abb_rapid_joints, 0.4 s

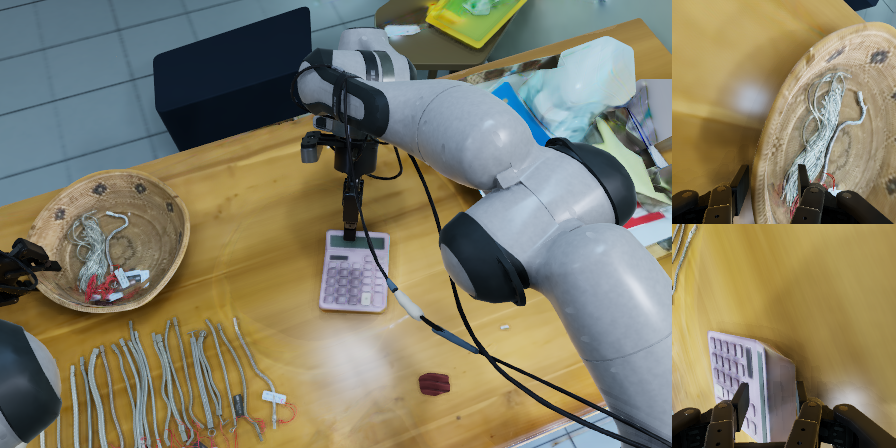R joints 14 64 -13 -60 31 85 -69, 589 -140 37, -58 28 -76, 69 -33 -65, 44. L joints 7 48 12 -91 -56 124 34, 686 390 43, 18 -54 -82, 27 -78 57, 45. Camera 62 85 1039, 47 -18 -86, -35 -94 0
T_ROB_R: MoveAbsJ [14.4,64.2,-13.4,-59.8,30.9,85.2,-68.7], vmax, fine, tool0;
T_ROB_R: g_MoveTo 44.4;
T_ROB_L: MoveAbsJ [7.1,47.6,11.8,-90.8,-55.8,124.0,34.0], vmax, fine, tool0;
T_ROB_L: g_MoveTo 45.0;

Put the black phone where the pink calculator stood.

T_ROB_R: MoveAbsJ [14.3,61.0,-14.2,-58.9,30.2,81.2,-67.8], vmax, fine, tool0;
T_ROB_L: MoveAbsJ [7.5,42.4,14.2,-93.5,-53.8,120.8,33.3], vmax, fine, tool0;
T_ROB_L: g_MoveTo 44.9;
